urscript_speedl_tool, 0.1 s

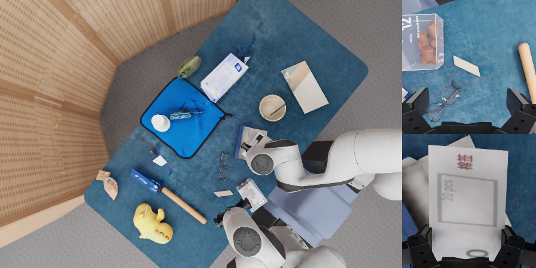R 245 1100 -22, 13 99 10, 79 -5 -61, 65. L 117 939 -235, 0 100 0, -84 0 -54, 85. Camera 1167, 0 100 5, 100 0 0

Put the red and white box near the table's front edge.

speedl(in_tool([0.023, 0.243, 0.013, -0.04, 0.01, 0.04]), a=5) # right
rq_move(179) # right
speedl(in_tool([0.000, 0.000, 0.000, 0.00, 0.00, 0.00]), a=5) # left
rq_move(0) # left
